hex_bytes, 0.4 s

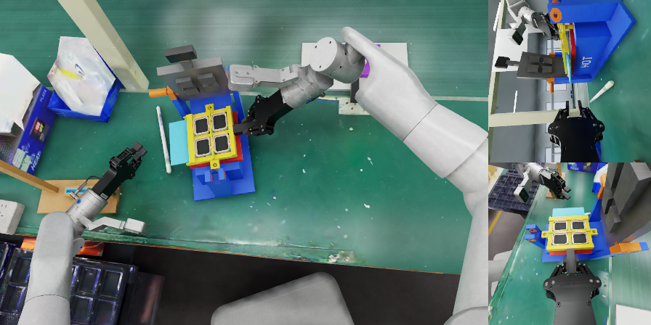R -75 727 366, -69 72 -9, -11 1 99, 20. L -344 762 331, 61 1 79, -1 100 0, 22. Camera 857, -11 93 35, 99 12 0

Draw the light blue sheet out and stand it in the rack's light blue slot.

7F87FE7FE800800800E6B808803807800800800B15
